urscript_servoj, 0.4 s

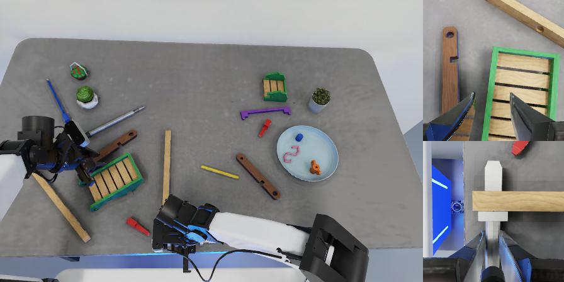R joints 63 102 60 -34 -5 -28, 151 22 15, -1 25 -97, 100 3 0, 13. L joints 5 86 58 -39 31 51, 338 241 103, 35 -49 -80, -79 -62 4, 34. Camera 3 -1 842, 48 -7 -88, -1 -100 8
servoj([1.1062, 1.7824, 1.0545, -0.6017, -0.0923, -0.4949]) # right
rq_move(217) # right
servoj([0.0789, 1.5072, 1.0069, -0.6743, 0.5447, 0.8820]) # left
rq_move(153) # left

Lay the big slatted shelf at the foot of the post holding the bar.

rq_move(255) # right
servoj([0.1323, 1.5291, 1.0094, -0.7005, 0.6252, 1.0370]) # left
rq_move(154) # left
